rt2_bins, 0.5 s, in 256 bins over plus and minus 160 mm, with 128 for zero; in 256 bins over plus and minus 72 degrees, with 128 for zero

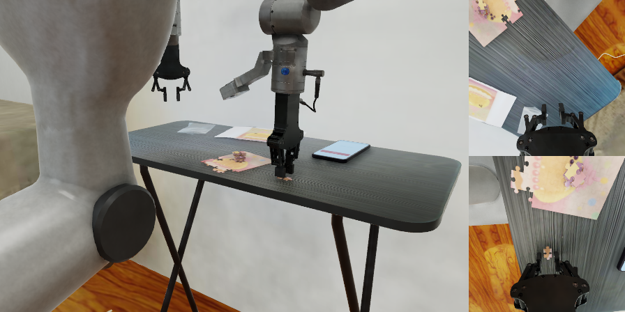R 304 -139 24, 0 1 -100, 100 -2 0, 23. L 379 210 120, 0 0 -100, -71 71 0, 23. Camera -292 -451 238, 78 56 -28, 58 -82 0

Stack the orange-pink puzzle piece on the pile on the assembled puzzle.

0 129 130 119 128 128 128 173 128 128 128 128 128 128 174
